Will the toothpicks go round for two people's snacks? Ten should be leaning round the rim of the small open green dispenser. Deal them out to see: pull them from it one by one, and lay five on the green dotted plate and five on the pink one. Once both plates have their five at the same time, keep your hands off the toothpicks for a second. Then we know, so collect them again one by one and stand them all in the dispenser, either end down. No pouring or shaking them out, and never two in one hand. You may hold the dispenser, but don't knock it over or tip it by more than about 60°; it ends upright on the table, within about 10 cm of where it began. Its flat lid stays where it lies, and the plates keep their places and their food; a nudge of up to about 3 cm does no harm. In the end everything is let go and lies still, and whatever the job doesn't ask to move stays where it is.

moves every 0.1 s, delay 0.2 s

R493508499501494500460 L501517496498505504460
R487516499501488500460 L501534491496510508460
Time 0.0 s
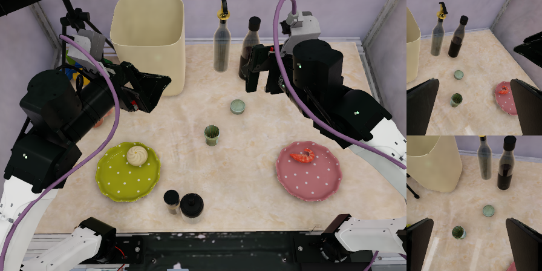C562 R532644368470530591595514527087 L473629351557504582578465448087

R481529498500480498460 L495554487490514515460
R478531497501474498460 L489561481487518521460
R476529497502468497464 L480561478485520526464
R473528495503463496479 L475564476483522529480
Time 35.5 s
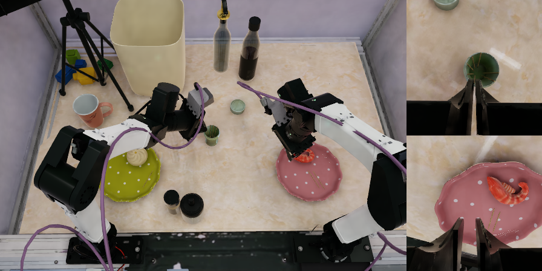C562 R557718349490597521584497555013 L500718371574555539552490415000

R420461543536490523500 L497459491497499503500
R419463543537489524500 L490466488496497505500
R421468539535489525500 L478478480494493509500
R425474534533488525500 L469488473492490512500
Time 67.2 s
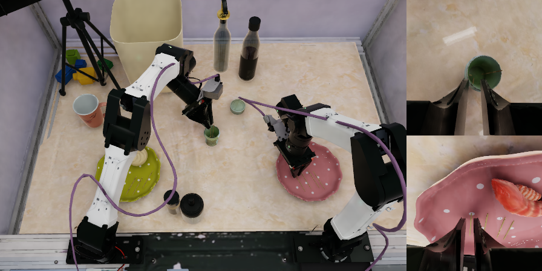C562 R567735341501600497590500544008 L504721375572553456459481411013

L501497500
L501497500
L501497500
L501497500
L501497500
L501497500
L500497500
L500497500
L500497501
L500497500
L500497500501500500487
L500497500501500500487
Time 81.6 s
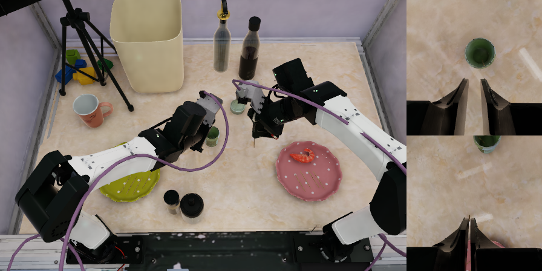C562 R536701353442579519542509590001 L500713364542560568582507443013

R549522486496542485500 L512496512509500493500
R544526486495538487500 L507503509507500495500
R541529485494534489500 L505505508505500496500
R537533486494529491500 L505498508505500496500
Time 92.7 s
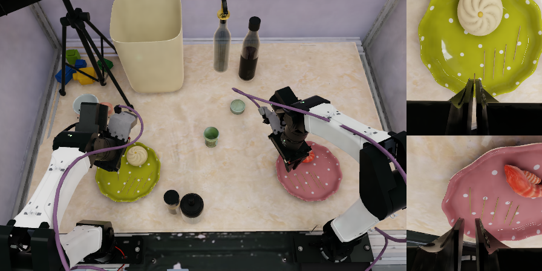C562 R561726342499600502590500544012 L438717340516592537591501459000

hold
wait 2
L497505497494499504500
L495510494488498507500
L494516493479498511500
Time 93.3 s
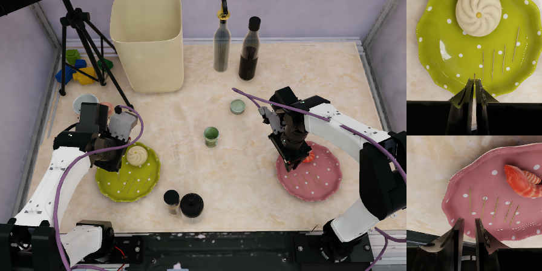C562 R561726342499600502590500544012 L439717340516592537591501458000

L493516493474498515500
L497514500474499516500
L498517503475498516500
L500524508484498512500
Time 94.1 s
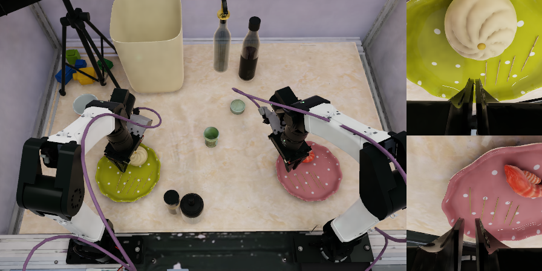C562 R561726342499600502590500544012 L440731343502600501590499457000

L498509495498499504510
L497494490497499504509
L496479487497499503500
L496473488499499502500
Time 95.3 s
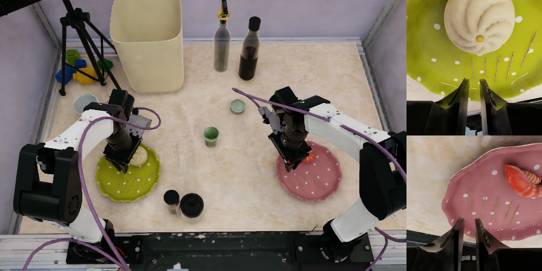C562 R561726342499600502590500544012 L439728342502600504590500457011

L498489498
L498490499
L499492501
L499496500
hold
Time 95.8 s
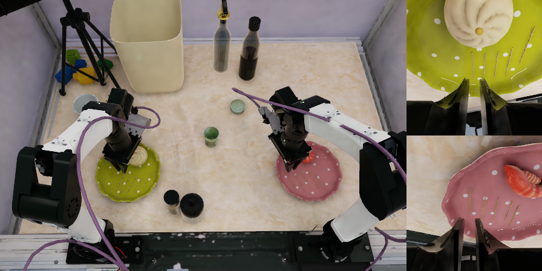C562 R561726342499600502590500544012 L439725341502600504590500457011

hold
hold
hold
hold
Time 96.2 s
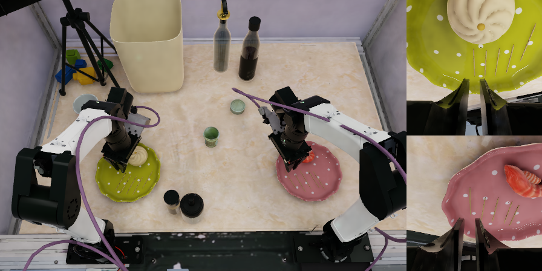C562 R561726342499600502590500544012 L439725341501600504590501457011

hold
hold
hold
hold
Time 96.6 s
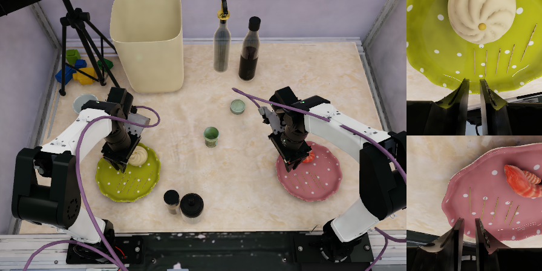C562 R561726342499600502590500544012 L438725341501600504591501458011

hold
hold
hold
hold
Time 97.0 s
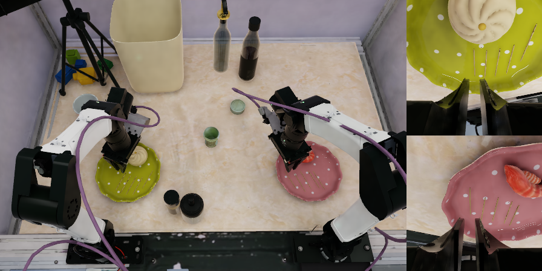C562 R561726342499600502590500544012 L438725341501600504591501458011

hold
hold
hold
R497506506502501501500
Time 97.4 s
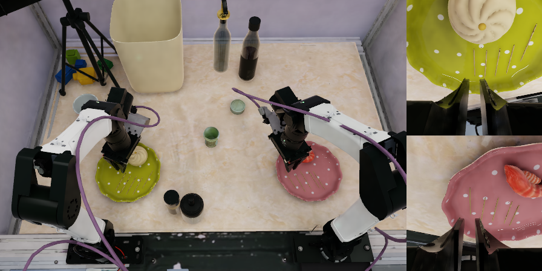C562 R561726342499600502590500544012 L438725341501600504591501458011

R495512513503502502500
R495520512503502501500
R496525509
R499525503
R502525497500502500500
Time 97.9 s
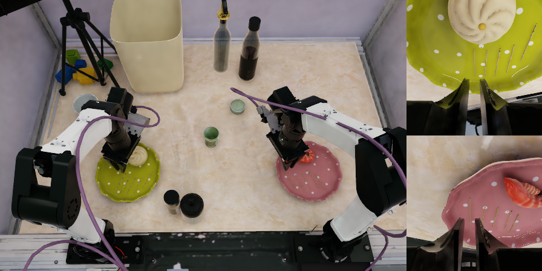C562 R559729345498600504590500543012 L438725341501600504591501458011

R503520494499502500500
R503516494498501499500
R503510495
R502507496
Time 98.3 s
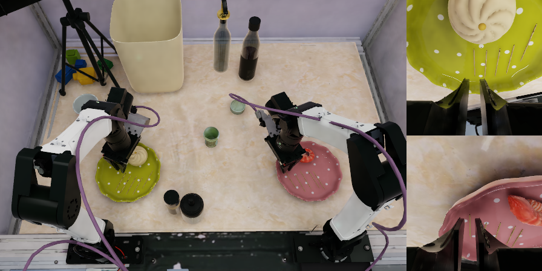C562 R560735344498600503590500543012 L438725341501600504591501458011

R502505495
R503504495
R503504495
R503504494
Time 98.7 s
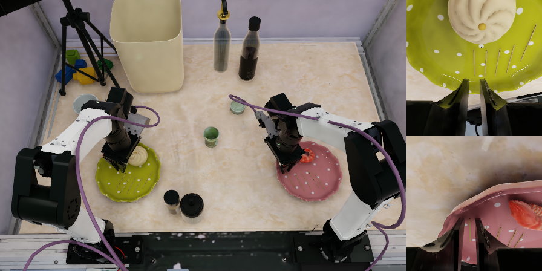C562 R559736344498600503590500543012 L438725341501600504591501458011

R503504495
R502503497
R501502498
R501502498
R501502498499501500489
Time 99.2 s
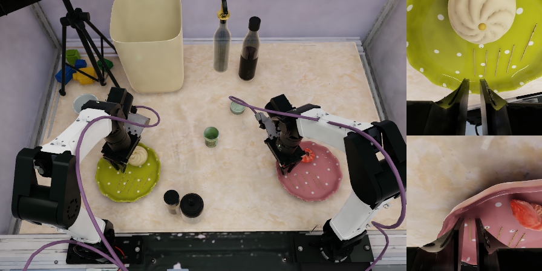C562 R560736344498600503590500543012 L438725341501600504591501458011

R501502498499501500489
R501502497499501500495
R499502497
R499502497
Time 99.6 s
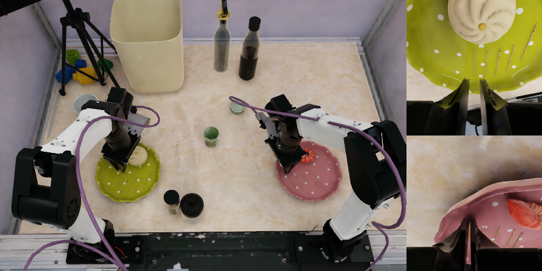C562 R560736344500600503590499543001 L438725341501600504591501458011

R499502497
R499502497
R499502497
R499502497
R499502497
R501493492497501500500
R503485487495501499500
R499466491497499501500
R493448496501496502500
R476434514512491508500
R462427526521486512500
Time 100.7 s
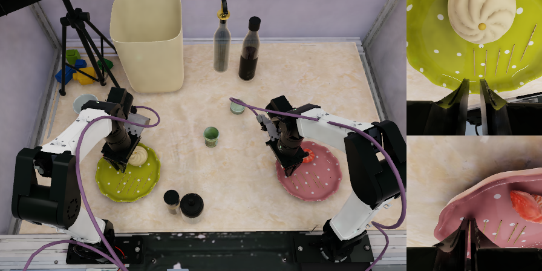C562 R561733341501600499590499543001 L438725341501600504591501458011

R450429531526480517500
R443432533528476520500
R434435536531472525500
R425434542536469530500
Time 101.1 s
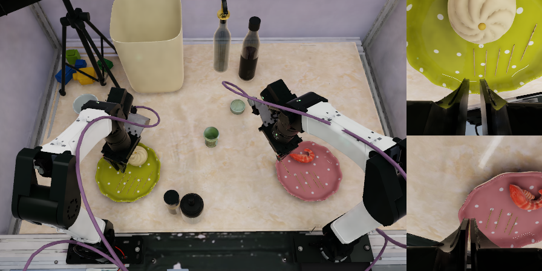C562 R549715348487597519584501555001 L438725341501600504591501458011

R419434544538467535500
R415433545540466538500
R418437542538466540500
R421443537536466541500
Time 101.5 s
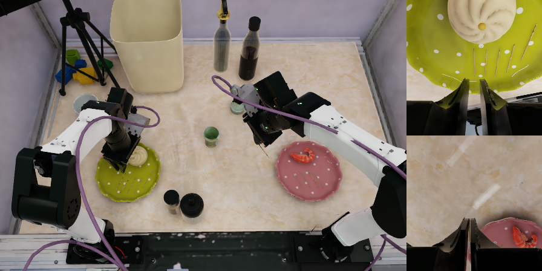C562 R530704358455582535566504575001 L438725341501600504591501458011

R429452532531468539500
R435460532528471538500
R446476529522475532500
R457487527518480528500
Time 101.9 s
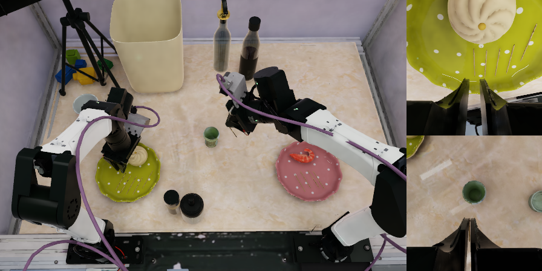C562 R510698366422553533542504591001 L438725341501600504591501458011

R471493521514486520500
R481497517510491515500
R489489512508494510500
R494482510508496508500
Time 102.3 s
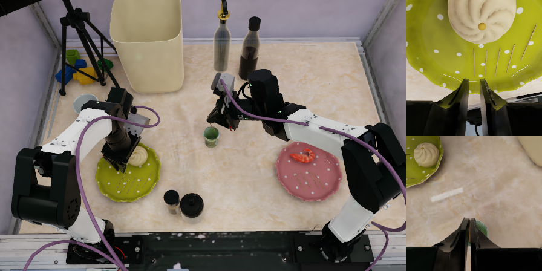C562 R500705371410537524528505596001 L438725341501600504591501458011

R496479509508498507500
R497479508507498506500
R498481508506499505500
R499483507506499504500
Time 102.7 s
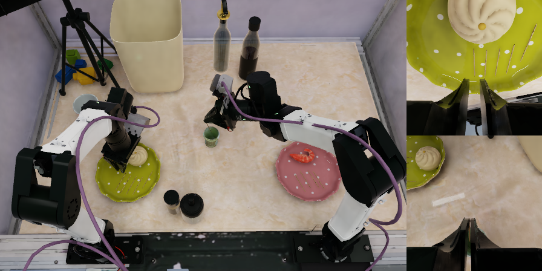C562 R499705371409534523526505596001 L438725341501600504591501458011

R499484507505499504500
R499486506504499503500
R498488504504499502500
R498490503503500501500
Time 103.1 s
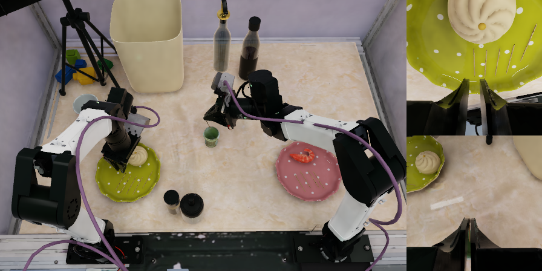C562 R499703372408531523525503597001 L438725341501600504591501458011

R498492502
R499494501
R499496500
R500497500
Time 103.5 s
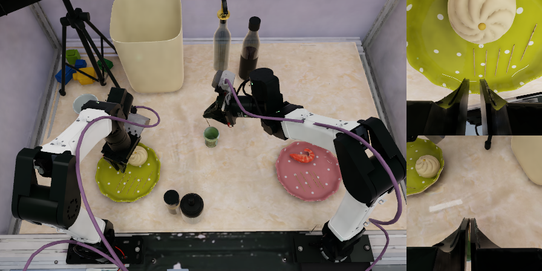C562 R499701373407530523525502597001 L438725341501600504591501458011

R500497500
R501498501
R501498501
R501498501
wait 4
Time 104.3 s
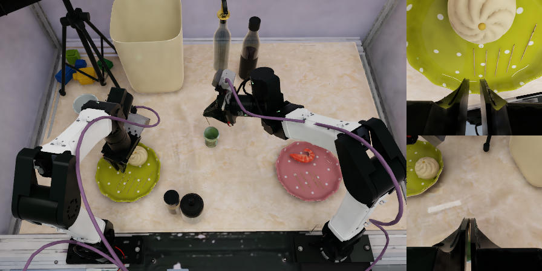C562 R499700373407529524525501597001 L438725341501600504591501458011

R500502500
R500502500
hold
R500502499
R501503499
R501503499
R500506500500500501500 L500506505501500500500
R499508501502499502500 L501512510503499500500
R500519501502499502500 L501520509
R500530500502499502500 L501526507
R501544497 L500525505
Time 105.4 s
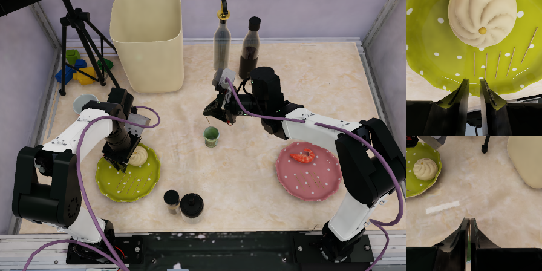C562 R498699374407527525526499597001 L439728342501600504591501458011

R503553496 L500522504501499500500
R503548496498499499500 L500516504
R503539497498499500500 L500512503501499500500
R503529498498499500500 L499507502
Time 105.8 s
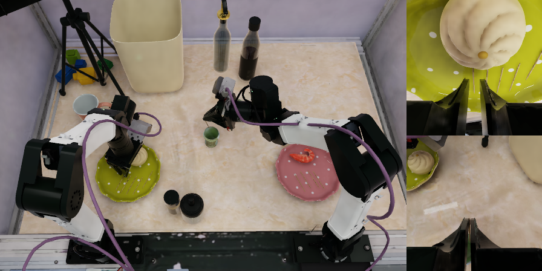C562 R499710373407528525526500597001 L439735341500600503591501458011

R504525497 L499504502
R504522495 L499502502
R504519494 L500501502
R503516495497499499500 L500501501
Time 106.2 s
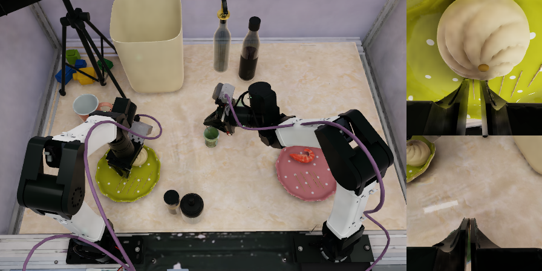C562 R499715374407528525526499597001 L439736341501600504591501458011

R502515495497499499500
R502516495497499499500
R502516495497499499500
R503515495497499499500
R502511495
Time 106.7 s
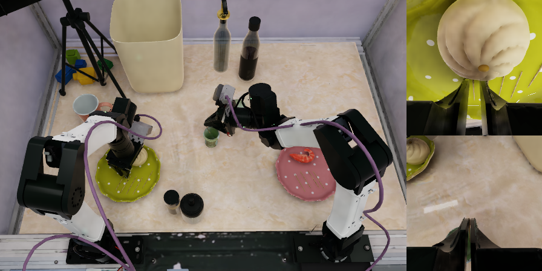C562 R499716374407528525526500597001 L439736341501600504591501458011

R501504498
hold
R499498501
R500499500
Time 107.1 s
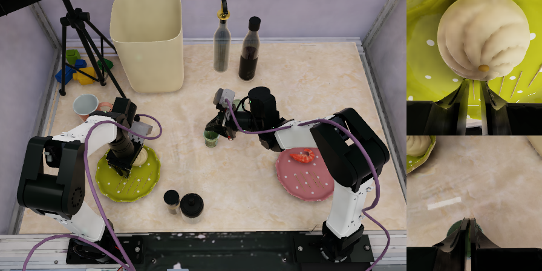C562 R500719372408530524525502597001 L439736341501600504591501458011

hold
hold
hold
R500500500500500500514 L499501501499500500490
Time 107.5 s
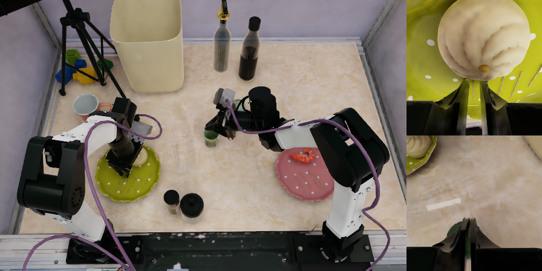C562 R500719373407529524525501597001 L439736341500600504591501459011

R500500500500500500510 L500501501499500500489
R500500500500500500508 L499501501500501501494
L497501503
L497501503
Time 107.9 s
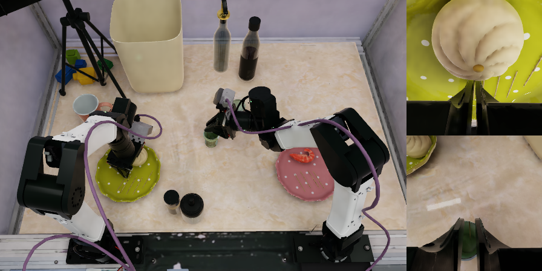C562 R500719373407529524525501597011 L440736341503600503591499459000

L496501503
L496501503
L496501503
L496501503
R500494501501500501500 L496501503
R500488501503500502500 L496501503
R506490498500503497500 L496492498498502502500
R513493495497506492500 L495484492496502503500
R525494489494510485500 L499469494498503502500
R536494485492514480500 L503454498500504501500
R547497478489519474500 L514442509508507497500
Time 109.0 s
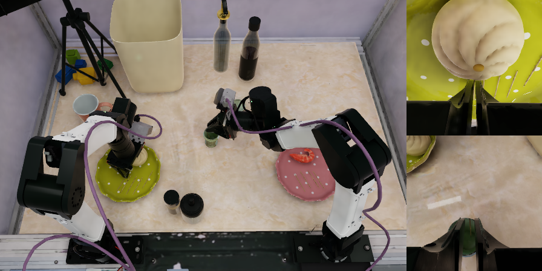C562 R502718372409534526528502596010 L439736340502600501591499459000

R556504472486522469500 L524437515514510495500
R565511466482525466500 L536439516518514491500
R570516460479526463500 L544442516519516488500
R572518455476526463500 L553443519521519485500
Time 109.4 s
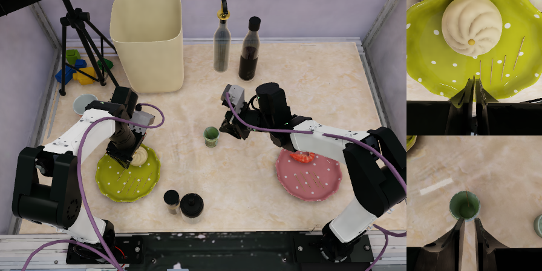C562 R515713368424553538546502589010 L445722345505599513588501453000

R574516454474527464500 L559442523524521482500
R572509456474527467500 L566442527528524478500
R571504458474528469500 L571443531531526474500
R569503461474527473500 L574445532532527472500
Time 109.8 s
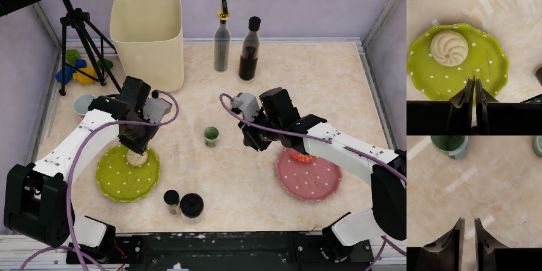C562 R533718357454581537565502576010 L460710350522593528579499439000

R567503463474526475500 L577445533532528470500
R564506468475525479500 L576449530531529468500
R559509471475523481500 L574452527530529468500
R551514474477520484500 L569460523527528469500
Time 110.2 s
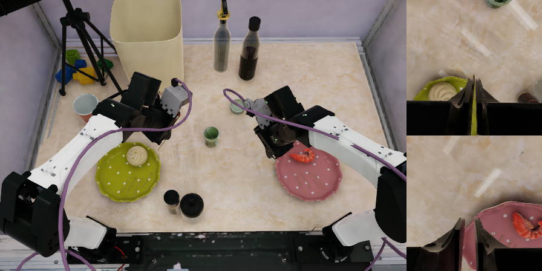C562 R550719349479594525581502559010 L480701359551575541564498423000

R544515476479517486500 L567464521525528470500
R533510483485512490500 L561474519522526472500
R524506488490509492500 L555479516520524473500
R515509492494505494500 L546487512516520477500
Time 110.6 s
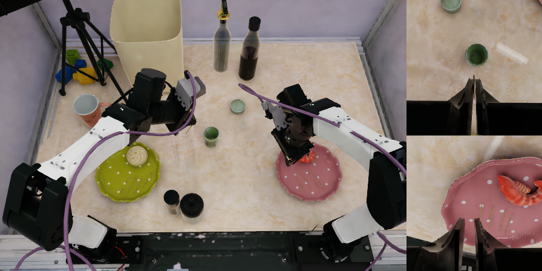C562 R563725345493599509590503543010 L496697366577551539547497412000

R509514494496503495500 L540491509514517480500
R508517490495502495500 L529494505509513486500
R509518488495502495500 L521497502506509490500
R508511489496502495500 L514492499505507493500
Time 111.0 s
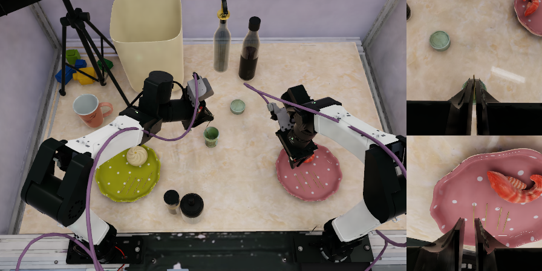C562 R564728344494600506591503541010 L507702371588536530534497406000

R507505493497502496500 L510488497505505495500
R507501495498502496500 L507486496505504496500
R507500495498502496500 L506486497504504497500
R507500494497502496500 L506488496504504497500
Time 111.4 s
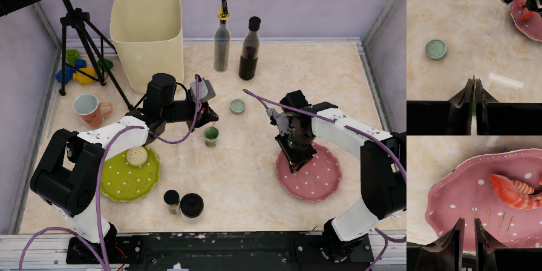C562 R565731343495600504591503540010 L509703371590533529531497405000

R507500493497502496500 L506488496503504497500
R507500493497502496500 L505488497503503498500
R506499493497501497500 L504490498503502498500
R504499493497501497500 L502491500
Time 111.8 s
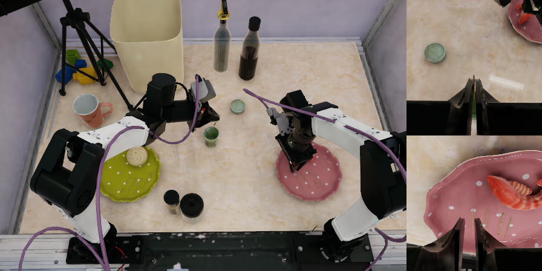C562 R566731343496600505592502539010 L510702370591531527529498404000

R503499494 L501492501
R501500497 L500493502
L500494501
L499494501
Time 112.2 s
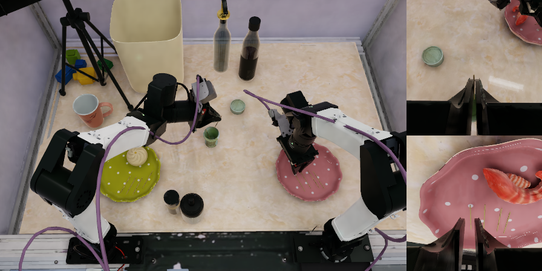C562 R567731341499600502592500538010 L510702370592530526528498404000

L499494501
R498499501 L500496501
R498499501
hold
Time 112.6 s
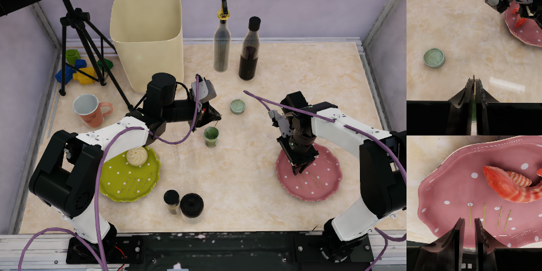C562 R567731341499600502592500538010 L510700370592529526528499404000

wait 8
R499504504502500501500 L500504503501500500500
R498509507503500502500 L501506504503500499500
R498514506503500502500 L500517504503500499500
R499518504 L499529504503500499500
R500519499500499500500 L497544500
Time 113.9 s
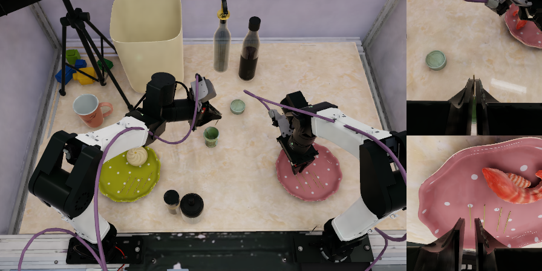C562 R567732342498600504593500538010 L511698371593526527528502404000

R501517498 L494553497498500502500
R501512499499499500500 L493548496497500502500
R501509498 L493539497498500502500
R501506499 L493531496498500502500
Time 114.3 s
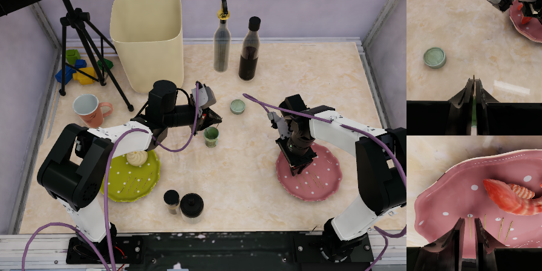C562 R567735342499600503593500538010 L511710371592527527528501404000

R501505499 L493528495497500502500
R501505499 L494523495497500502500
R501505499 L494520495497500502500
R500505498 L494518495497500502500
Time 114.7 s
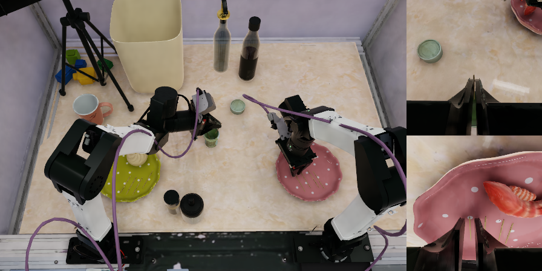C562 R567736342499600503593500538010 L511714371592527527528501404000

R500504498 L493518495497500502500
R500502499 L493519495496500502500
R500502499 L493519494496500503500
R501502499 L494517495496500503500
